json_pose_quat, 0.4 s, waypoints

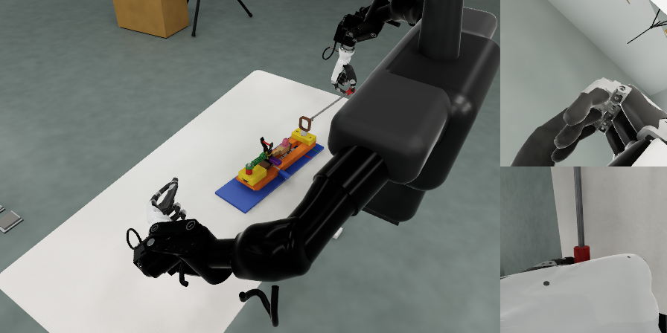R 323 -497 85, -58 25 -77, 78 -10 -62, 16, tips -36 126 219, -31 159 204, -40 120 158, -60 125 150, -80 130 142. L 424 336 208, 44 -84 33, 68 6 -73, 26, tips 36 124 222, 32 167 207, 41 123 159, 61 128 151, 82 134 144. Camera -118 796 841, 43 -62 -65, -82 -57 0
{"right": {"position": [0.323, -0.497, 0.085], "rotation": [0.299, -0.725, -0.601, 0.154], "gripper": 0.016, "thumb": [-0.036, 0.126, 0.219], "index": [-0.031, 0.159, 0.204], "middle": [-0.040, 0.120, 0.158], "ring": [-0.060, 0.125, 0.150], "little": [-0.080, 0.130, 0.142]}, "left": {"position": [0.424, 0.336, 0.208], "rotation": [0.447, 0.057, 0.575, -0.683], "gripper": 0.026, "thumb": [0.036, 0.124, 0.222], "index": [0.032, 0.167, 0.207], "middle": [0.041, 0.123, 0.159], "ring": [0.061, 0.128, 0.151], "little": [0.082, 0.134, 0.144]}}

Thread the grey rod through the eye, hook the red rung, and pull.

{"right": {"position": [0.317, -0.499, 0.083], "rotation": [0.306, -0.727, -0.594, 0.158], "gripper": 0.000}, "left": {"gripper": 0.033, "thumb": [0.036, 0.125, 0.222], "index": [0.032, 0.166, 0.207]}}
